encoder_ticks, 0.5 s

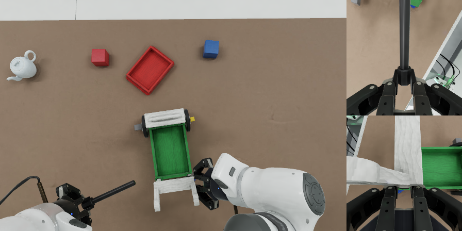R joints 1 -23 32 -144 58 128 -100, 341 -50 166, -7 57 -82, 99 12 0, 23. L joints -11 -44 -16 -144 -16 103 50, 298 230 238, -2 -7 -100, -91 -40 5, 22. Camera 454 0 873, 12 0 -99, -1 -100 0
2056,1789,2413,408,2707,3499,913,23,1917,1552,1862,415,1870,3220,2612,22

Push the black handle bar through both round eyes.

2056,1789,2413,408,2707,3499,913,0,1843,1542,1860,448,1907,3181,2709,0
